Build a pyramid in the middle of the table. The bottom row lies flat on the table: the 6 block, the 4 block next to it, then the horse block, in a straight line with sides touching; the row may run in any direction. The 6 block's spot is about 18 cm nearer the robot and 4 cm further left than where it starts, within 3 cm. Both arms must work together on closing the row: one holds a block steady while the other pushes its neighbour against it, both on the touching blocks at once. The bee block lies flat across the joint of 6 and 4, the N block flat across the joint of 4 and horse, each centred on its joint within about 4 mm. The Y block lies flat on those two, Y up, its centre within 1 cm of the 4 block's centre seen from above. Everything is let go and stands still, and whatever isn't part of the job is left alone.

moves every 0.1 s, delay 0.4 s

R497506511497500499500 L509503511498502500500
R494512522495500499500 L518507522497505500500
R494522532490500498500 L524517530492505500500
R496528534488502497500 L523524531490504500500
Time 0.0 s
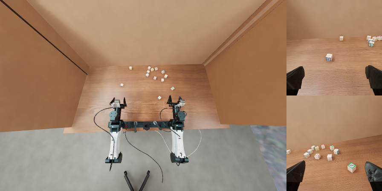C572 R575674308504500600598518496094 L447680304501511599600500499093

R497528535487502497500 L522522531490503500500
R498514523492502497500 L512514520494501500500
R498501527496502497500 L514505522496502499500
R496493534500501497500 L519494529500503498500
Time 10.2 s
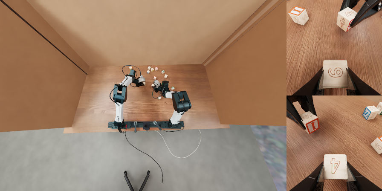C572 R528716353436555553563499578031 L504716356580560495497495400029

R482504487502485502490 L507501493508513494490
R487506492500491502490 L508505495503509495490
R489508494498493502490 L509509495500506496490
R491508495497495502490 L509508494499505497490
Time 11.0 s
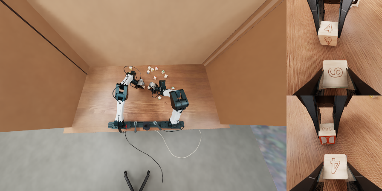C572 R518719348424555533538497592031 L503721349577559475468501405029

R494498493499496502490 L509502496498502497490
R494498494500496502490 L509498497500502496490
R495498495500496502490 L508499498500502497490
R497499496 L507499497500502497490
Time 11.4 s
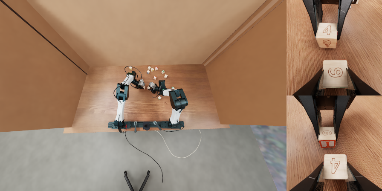C572 R517720348424556533538498592031 L504722349577559474467500405029

R499500498 L507499497500502497490
L507499496500502497490
L507499496500502497490
L507499496500502497490
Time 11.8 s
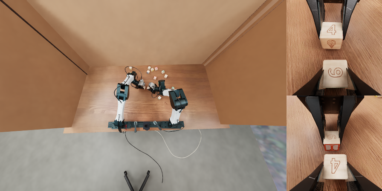C572 R516719347422554530535499594031 L504722349577558474467501406028

L506499496500502497490
L506499497500502497490
L504499498
L502499498
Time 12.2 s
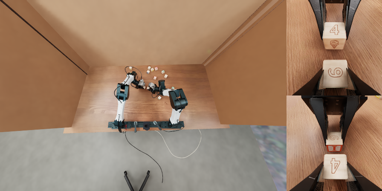C572 R516719346421554529534499594031 L504722349577558474467501406028

L501499499
hold
hold
hold
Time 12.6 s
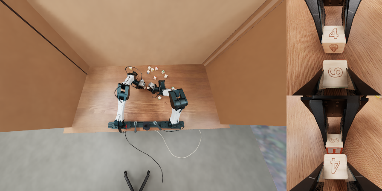C572 R516719346421554529534499594031 L506722349578557473465502406028

hold
hold
R499502500499500499490
R497505500498499499490
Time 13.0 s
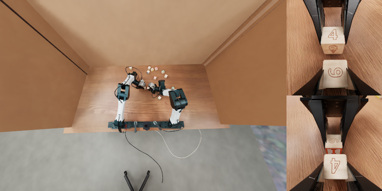C572 R516720346421554529534499594031 L506722348578556472465502406028

R495506501497498498490
R493507501498497498490
R492504500499497499490
R492503501
R492502501
R493502501
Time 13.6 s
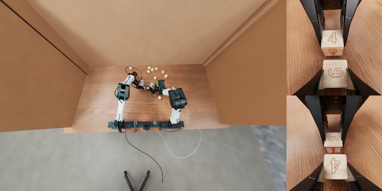C572 R515722347422556526533502594031 L506722348578556472465502406028

R493502500
R496501500
R497500501
R498500501
